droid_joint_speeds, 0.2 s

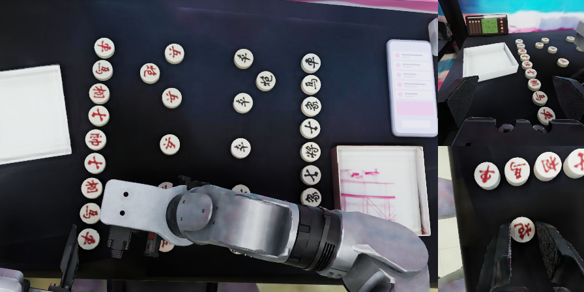R joints -53 -30 62 -21 47 66 7, 185 36 15, 4 50 -86, 99 -11 -2, 25. L joints 53 18 -9 -42 -7 -7 -1, 164 147 92, 95 -12 -29, -13 -99 -1, 82. Camera 142 9 701, 20 -10 -97, 4 -99 11

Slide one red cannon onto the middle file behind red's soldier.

[-0.10, 0.05, -0.47, -0.30, 0.42, 0.64, -0.18, 0.85, 0.00, 0.00, 0.00, 0.00, 0.00, 0.00, 0.00, 0.00]
